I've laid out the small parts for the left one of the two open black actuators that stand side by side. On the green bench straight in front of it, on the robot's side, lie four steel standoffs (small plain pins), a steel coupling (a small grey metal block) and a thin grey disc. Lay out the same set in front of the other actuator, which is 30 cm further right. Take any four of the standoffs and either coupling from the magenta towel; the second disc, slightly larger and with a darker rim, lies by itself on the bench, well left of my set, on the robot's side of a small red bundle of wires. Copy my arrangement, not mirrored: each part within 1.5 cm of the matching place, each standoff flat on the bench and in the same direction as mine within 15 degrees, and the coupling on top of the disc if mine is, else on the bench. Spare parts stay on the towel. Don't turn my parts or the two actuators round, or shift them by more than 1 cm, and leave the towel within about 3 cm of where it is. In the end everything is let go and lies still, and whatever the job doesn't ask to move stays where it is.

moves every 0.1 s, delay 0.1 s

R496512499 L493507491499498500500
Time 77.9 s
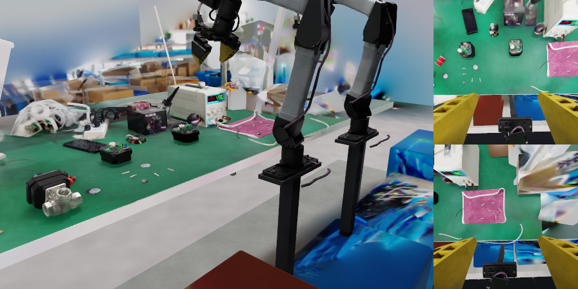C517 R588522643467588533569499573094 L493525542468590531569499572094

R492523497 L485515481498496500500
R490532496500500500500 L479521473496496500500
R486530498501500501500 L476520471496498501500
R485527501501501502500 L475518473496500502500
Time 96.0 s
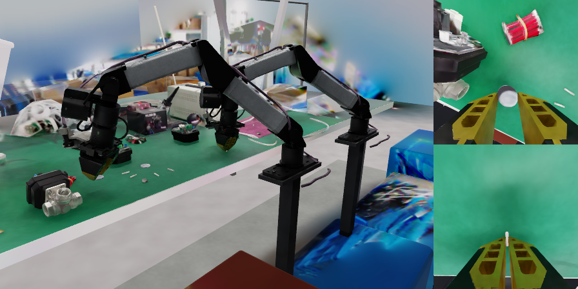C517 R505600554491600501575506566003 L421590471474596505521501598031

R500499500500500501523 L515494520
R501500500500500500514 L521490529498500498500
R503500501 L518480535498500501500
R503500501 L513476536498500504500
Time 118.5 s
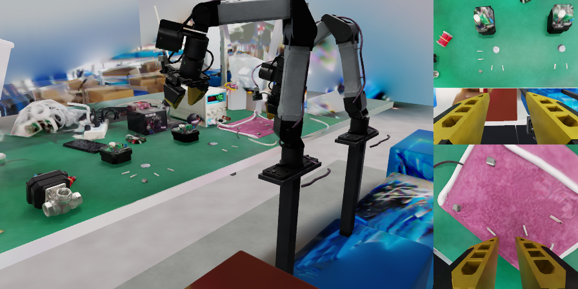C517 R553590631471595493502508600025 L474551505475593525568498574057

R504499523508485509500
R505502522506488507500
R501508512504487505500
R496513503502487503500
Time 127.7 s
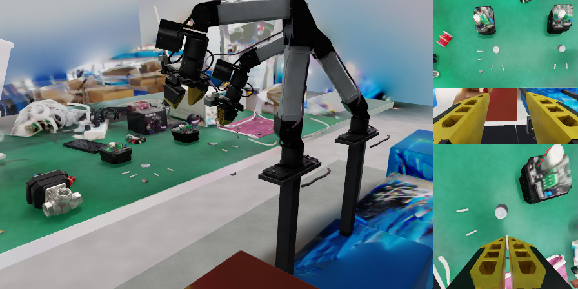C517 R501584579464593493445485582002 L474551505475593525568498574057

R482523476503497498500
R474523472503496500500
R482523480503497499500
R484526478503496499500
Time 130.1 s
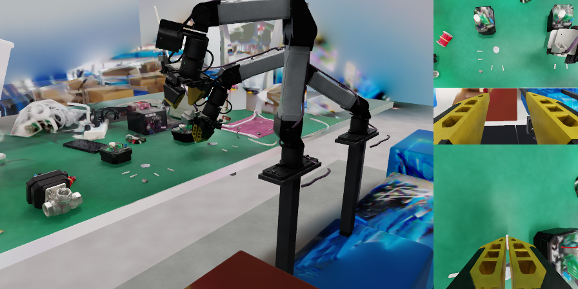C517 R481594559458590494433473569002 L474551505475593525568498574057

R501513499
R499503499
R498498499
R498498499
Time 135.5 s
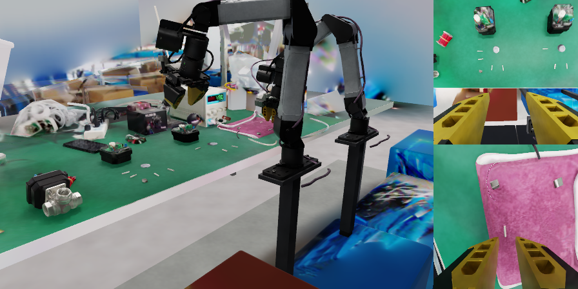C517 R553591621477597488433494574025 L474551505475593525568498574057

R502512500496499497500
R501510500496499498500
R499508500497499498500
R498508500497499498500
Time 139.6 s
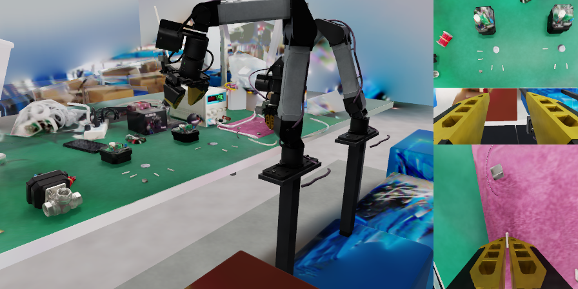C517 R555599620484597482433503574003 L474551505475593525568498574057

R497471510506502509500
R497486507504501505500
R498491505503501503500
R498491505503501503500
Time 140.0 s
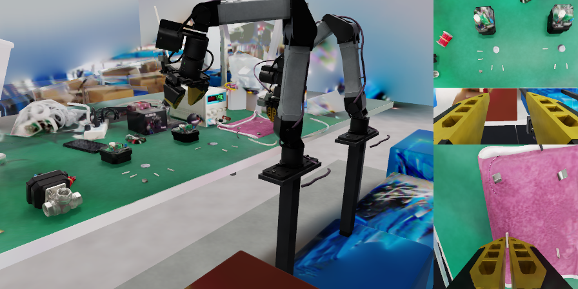C517 R556591621477596486434496575003 L474551505475593525568498574057

R498491505503501504500
R498491505503501504500
R497492504502501503500
R497494503
R497498502
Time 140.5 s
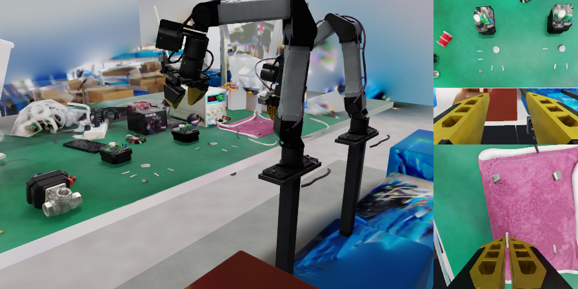C517 R557589622476596487435494576003 L474551505475593525568498574057

R498498502
R498498502
R497498502
R498498502
R498498502
R498498502
R498498501
R498499501
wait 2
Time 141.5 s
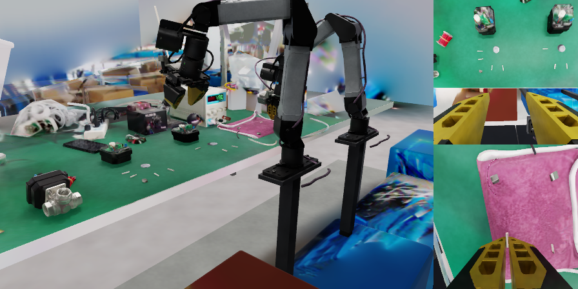C517 R556589622475596488435493576003 L474551505475593525568498574057

hold
R491496490501498500500
R482493481502497499500
R474492472502496498500
R472495465500497497500
R475501465499499495500
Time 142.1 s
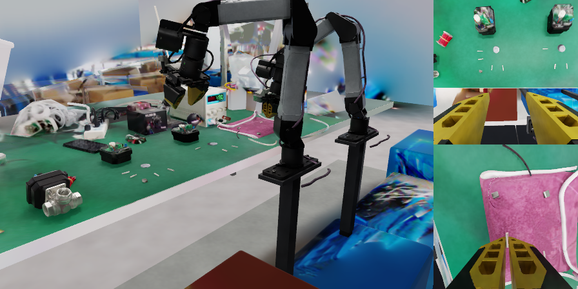C517 R551586619473596489433490573003 L474551505475593525568498574057

R486508476498501493500
R486512475498501492500
R484511473499501492500
R478510469499500493500
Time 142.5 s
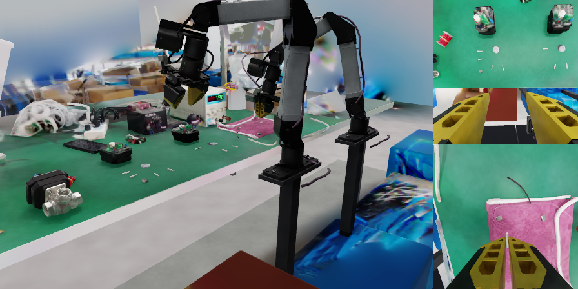C517 R541584608474596488430490571003 L474551505475593525568498574057

R483509472499500494500
R484511473500500494500
R483512473500500494500
R478513470501500494500
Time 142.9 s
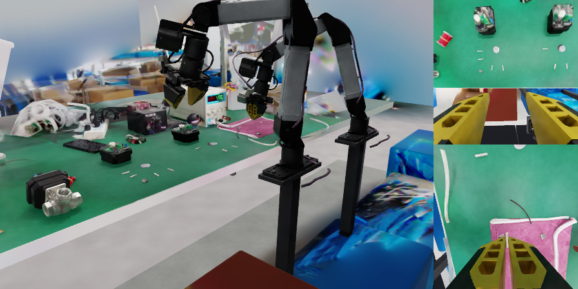C517 R534583600476596487428491569003 L474551505475593525568498574057

R483513474501500495500
R484513473501500495500
R483513473501500495500
R476513470502499496500
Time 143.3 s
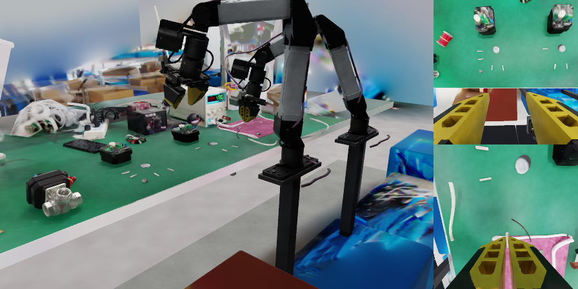C517 R525583590477596488427491568003 L474551505475593525568498574057

R482514475502499496500
R484516474502499496500
R483516474502500496500
R477517470502499497500
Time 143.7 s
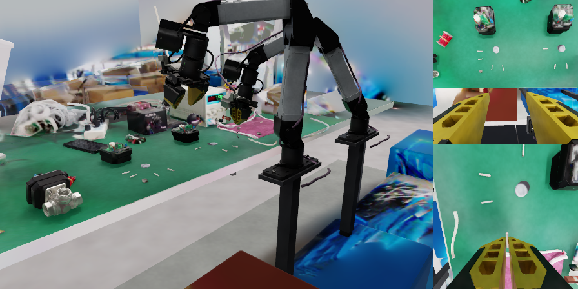C517 R516583582476596488425489566003 L474551505475593525568498574057

R482517474502499497500
R483518473502499497500
R482518474502499497500
R476519471503499498500
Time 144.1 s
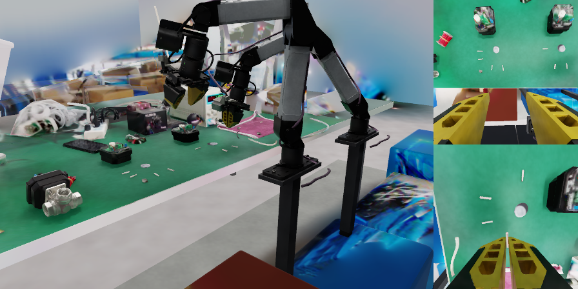C517 R508584573474596488424487564003 L474551505475593525568498574057

R483519475502499498500
R484522474503499498500
R483524475503499498500
R477524474503499500500
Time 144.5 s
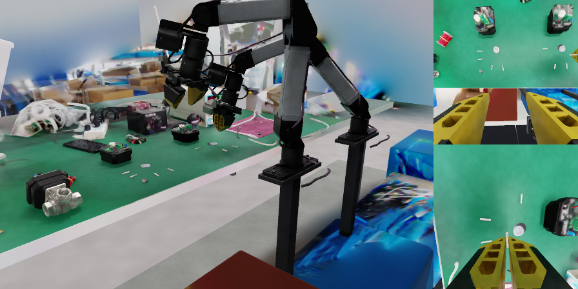C517 R499585564471595489423484562003 L474551505475593525568498574057

R485524478503499499500
R490526482503499498500
R492526486503499498500
R491526488503499498500
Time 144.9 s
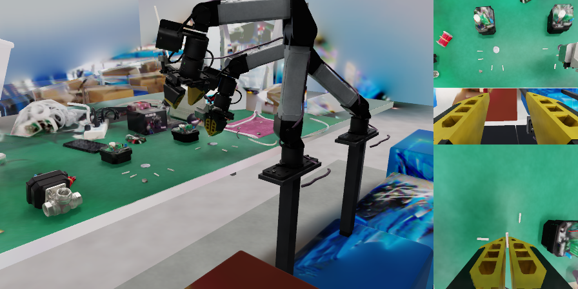C517 R493587558468594489423481560003 L474551505475593525568498574057

R494526489503498497500
R497527492503498497500
R500527494503498496500
R502528497503497496500
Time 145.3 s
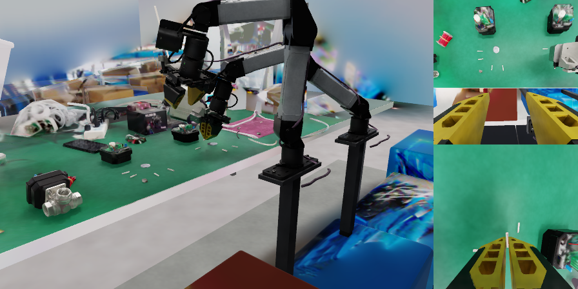C517 R489590555467594489422479559003 L474551505475593525568498574057

R501528497503497496500
R501528497503497496500
R500528496503496497500
R501525497503497497500
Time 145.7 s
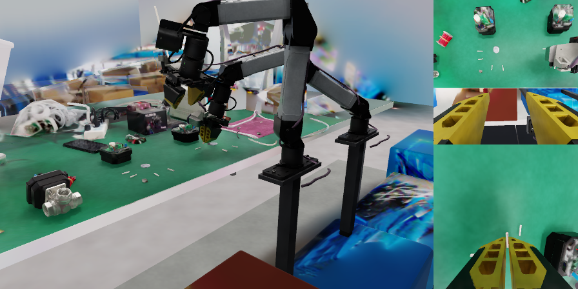C517 R488593555468594490422480559003 L474551505475593525568498574057

R503522497503497497500
R502520497503497497500
R502519496503497498500
R503519497502498497500
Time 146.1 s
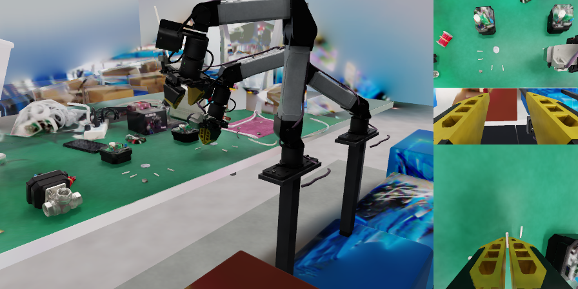C517 R488594555468594490421479558003 L474551505475593525568498574057

R504520497502498497500
R503518497502498497500
R502513498
R501506499
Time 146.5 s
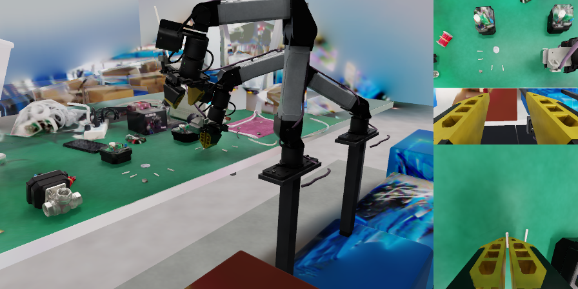C517 R489598554471595491420481557003 L474551505475593525568498574057

R499498500
R499497500
R499498500
R499498500
R499498500
R499498500
R499498500
R499498500
R500498500
R499498500
R500498500500500500523
R500498500500500500523
R500499500500500500513
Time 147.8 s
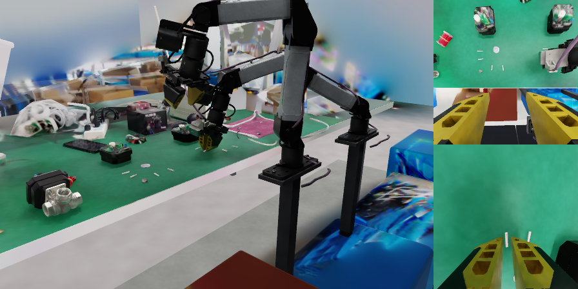C517 R489599554470595492420480556018 L474551505475593525568498574057

R502500500
R502500500
R502500500
R506491501
R509481502499500500500
R512472503499500501500
R513462503
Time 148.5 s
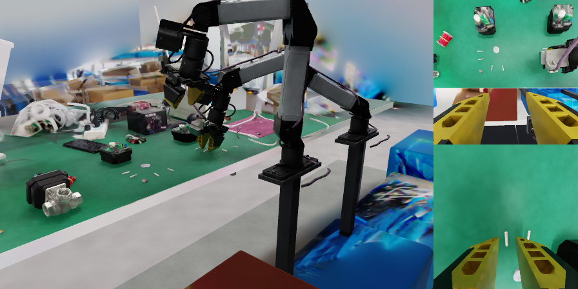C517 R490599554471595492419480556025 L474551505475593525568498574057

R516459511498499503500
R521461520497499502500
R521472520497498501500
R518478526497499501500
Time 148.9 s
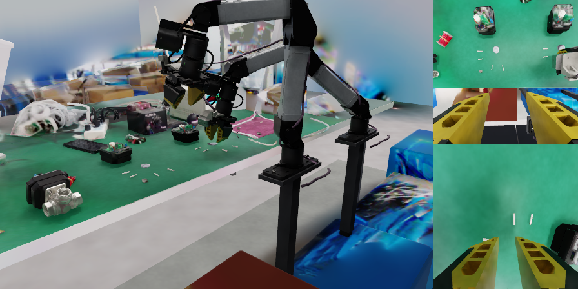C517 R496592555473596492418482555025 L474551505475593525568498574057

R519484530497499501500
R524486531497498499500
R525484531497497501500
R524483531497497502500
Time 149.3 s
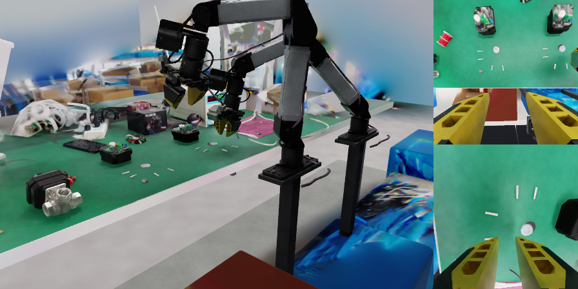C517 R506589566479597490418488555025 L474551505475593525568498574057

R525484530497496502500
R524486530497496503500
R524489531497496503500
R526490530497496502500
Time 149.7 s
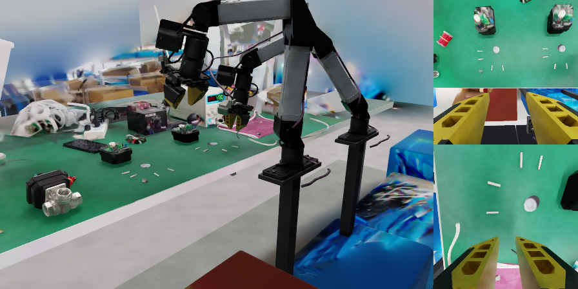C517 R514587576481597488417490555025 L474551505475593525568498574057

R525491530496496503506
R526492530496496504506
R527493530497496504500
R526495530497496504500
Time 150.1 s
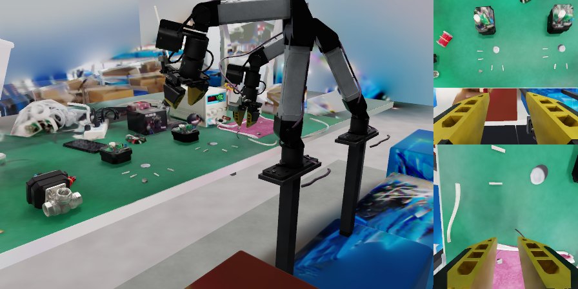C517 R525587588483597485416494554030 L474551505475593525568498574057

R525496529497495504500
R526498528497495504500
R525502526497495503500
R522504522498495502500
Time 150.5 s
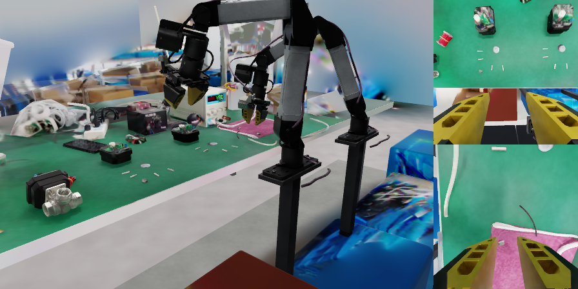C517 R533587597483597483416495553030 L474551505475593525568498574057

R518505517498495502500
R514503511498496502500
R508504504498496501500
R503505499498497500500
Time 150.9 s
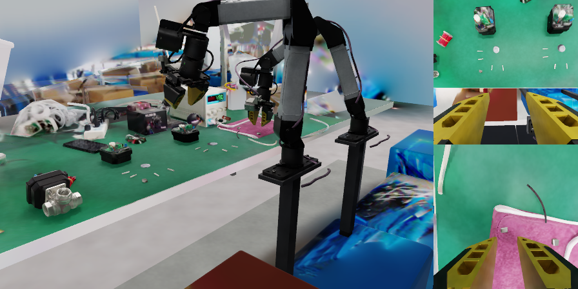C517 R540591605485597481414497551030 L474551505475593525568498574057

R501507496498497500500
R501510496497498499500
R501511496497498498500
R501514495497498497500
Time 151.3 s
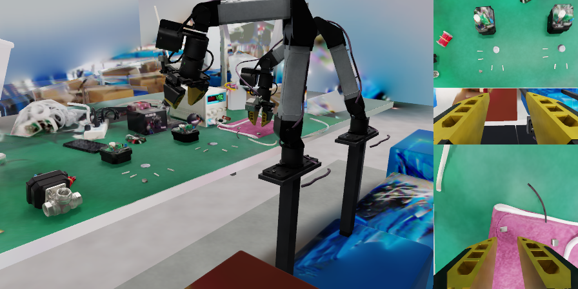C517 R540591605485597481413496549030 L474551505475593525568498574057

R501514495497499497500
R500512496497499497500
R499509496497499498500
R498506497
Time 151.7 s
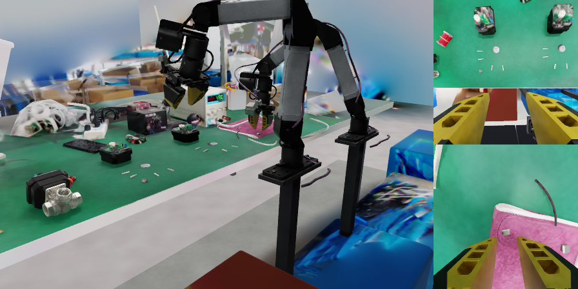C517 R540595605488597480413500549030 L474551505475593525568498574057

R498503497
R498502497
R498502497
R498502497
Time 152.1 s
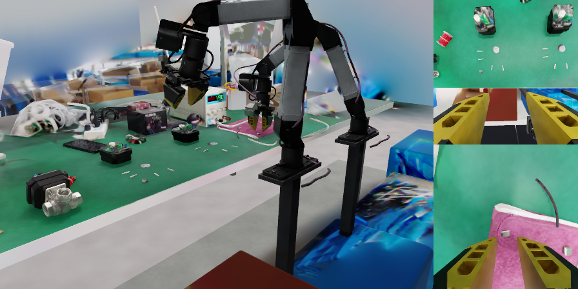C517 R540596604489597479413501549030 L474551505475593525568498574057

R498502497
R499501498
hold
hold
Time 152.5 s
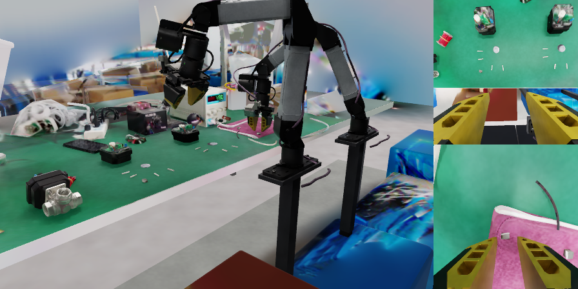C517 R540596604489597478413501549030 L474551505475593525568498574057

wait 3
R501505498500500499500
R502509497500499497500
R502512497500499497500
R502511498500500497500
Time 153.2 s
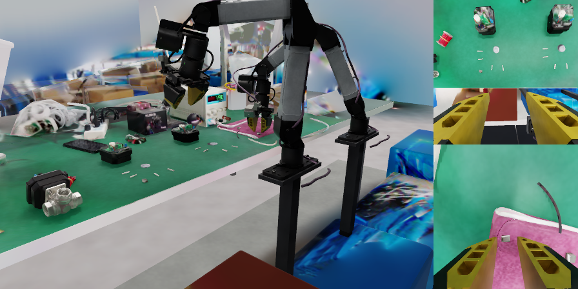C517 R540598603490597477412502548030 L474551505475593525568498574057

R501506501500500498495
R500503501500501499495
R501503501500501499492
R502503501500501499492
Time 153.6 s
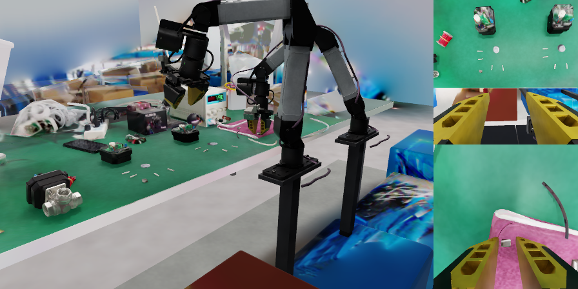C517 R539599603491597476412504547026 L474551505475593525568498574057

R503503501500501498492
R504503500500501498492
R504503500500501498493
R505503500500500498494
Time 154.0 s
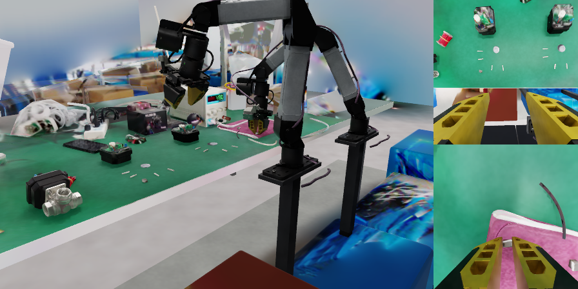C517 R539599603490597477412503547013 L474551505475593525568498574057

R505503500500500498495
R505503500500500498495
R505503500500500498495
R506495502501501500506
